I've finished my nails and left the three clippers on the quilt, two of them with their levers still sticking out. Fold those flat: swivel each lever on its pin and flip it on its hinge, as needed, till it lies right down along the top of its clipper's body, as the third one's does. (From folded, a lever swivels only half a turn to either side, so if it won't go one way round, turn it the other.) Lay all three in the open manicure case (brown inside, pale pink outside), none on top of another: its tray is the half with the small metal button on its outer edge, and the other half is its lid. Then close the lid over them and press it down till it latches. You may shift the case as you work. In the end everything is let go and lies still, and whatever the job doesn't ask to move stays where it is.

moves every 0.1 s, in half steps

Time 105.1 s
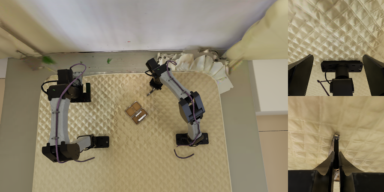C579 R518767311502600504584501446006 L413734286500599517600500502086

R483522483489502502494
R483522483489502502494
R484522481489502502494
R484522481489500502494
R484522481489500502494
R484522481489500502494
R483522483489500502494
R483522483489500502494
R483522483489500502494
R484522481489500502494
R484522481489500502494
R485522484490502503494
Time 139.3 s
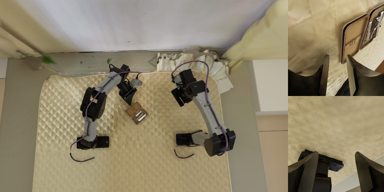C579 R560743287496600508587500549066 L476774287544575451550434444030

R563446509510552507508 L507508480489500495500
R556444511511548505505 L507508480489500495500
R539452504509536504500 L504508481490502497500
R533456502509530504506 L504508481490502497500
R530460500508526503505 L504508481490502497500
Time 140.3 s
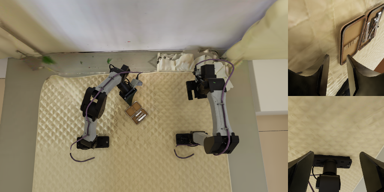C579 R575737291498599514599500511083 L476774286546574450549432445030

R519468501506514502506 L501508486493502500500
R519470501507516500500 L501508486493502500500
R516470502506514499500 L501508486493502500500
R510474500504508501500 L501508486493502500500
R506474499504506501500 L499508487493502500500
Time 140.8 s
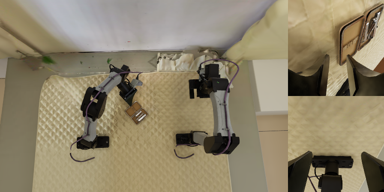C579 R577735292499599515600501504086 L477774286547573450549431446029

R505478496 L498508486494502501500
R504478498 L495508489
R504478498 L494508491
R504478498 L496508492
R504478498 L495508494
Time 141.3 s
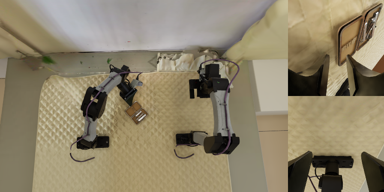C579 R578735292499599515600501503086 L477774286547572449548430447029

R504478498 L495508494
R502480497 L495508494
R501488496 L495508494
R499492494 L495508494
R500494497 L495508494
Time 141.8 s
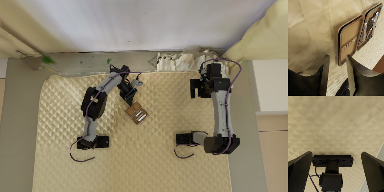C579 R578733292499599516600501502086 L477774286547572449548430447029

R500494497 L495508494
R500494500 L495508494
R498494499 L495508496
R500494500 L495508496
R500494500 L496508499
R500494500 L496508499
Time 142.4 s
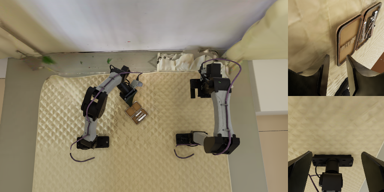C579 R578733292499599516600501502086 L477774284547571447548429448029

R500494500 L494508501
R500494500 L496508502
R500494500 L496508502
R500494500 L496508502
R498496499 L496508502
R500496497 L496508502
R500496497 L496508502
R500496497 L500506500
R500496497 L504504498
R498496499 L508502493502504504500
R500496500 L511502491
L514500491
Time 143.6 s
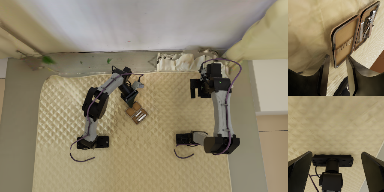C579 R578733292499599516600501502086 L479774282546570445547429448029

L515498493
L515492496506498502500
L516486499509498501500
L518478496509498501500
L520470497512498501500
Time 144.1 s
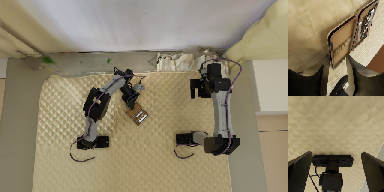C579 R578733292499599516600501502086 L480774278544569443548428450029

L520462500514498501500
L520454503517498500500
L522446504519496501500
L525436503519494501500
L527428500520492503500
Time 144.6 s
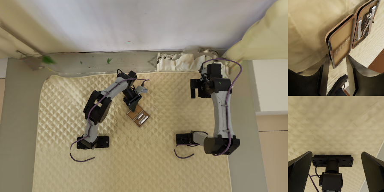C579 R578733292499599517600501502086 L482772275539573444549432445029

L528424498522492504500
L530426497524490505500
L531428495524490505500
L532432494521490505500
L533434492522490504500
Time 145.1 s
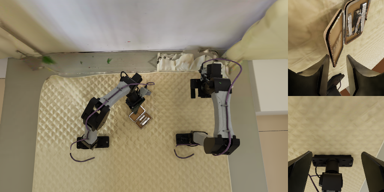C579 R578733292499599517600501502086 L486766271533580450553441439029

L535438489519490501500
L538438488518488499500
L541438485515488496500
L541442485514488495500
L536448492511488491500
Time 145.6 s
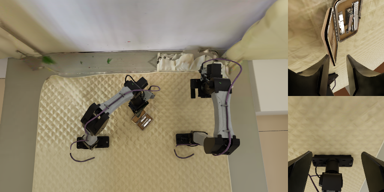C579 R578733292499599517600501502086 L490762267528584455556447436029

L535450493510490490500
L534452495508490489500
L534452495508492489500
L535452493509492487500
L532454496509492487500
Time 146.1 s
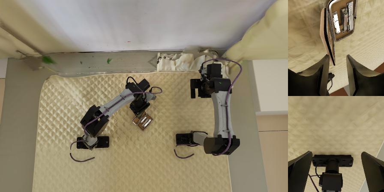C579 R578733292499599517600501502086 L492760264528585456558448437029

L534454495508492486500
L534456495507492488500
L535456493507492488500
L534458495507494488500
L531458498507494488500
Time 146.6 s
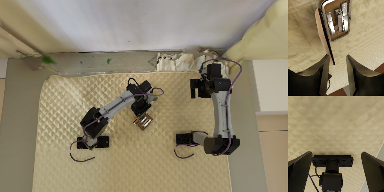C579 R578733292499599517600501502086 L493758263528586456558449437029

L527462500507494488500
L525462503507494488500
L524464505507494488500
L524464505507494488500
L524464505507494488500
L524464505507494488500
L525462503507494488500
L523460502507494488500
L523458502507494488500
L522456501508494486500
L520458500507494488522
